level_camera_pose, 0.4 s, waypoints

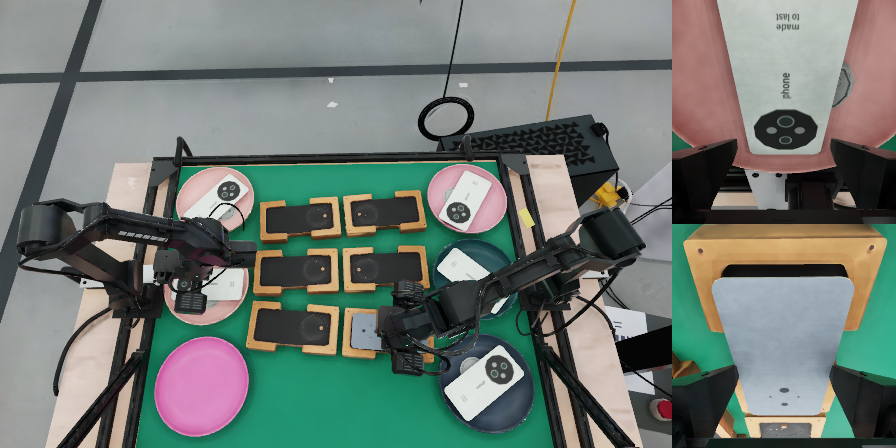R 103 944 183, -41 91 3, -9 0 -100, 73. L -348 941 303, -42 91 0, 0 0 -100, 79. Camera 989, -2 91 42, 100 2 0
R526736296459591503491500400073 L413735326458591500500500400079

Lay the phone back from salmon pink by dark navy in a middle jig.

R525737296459591504492501400033 L413737326458591500500500400080
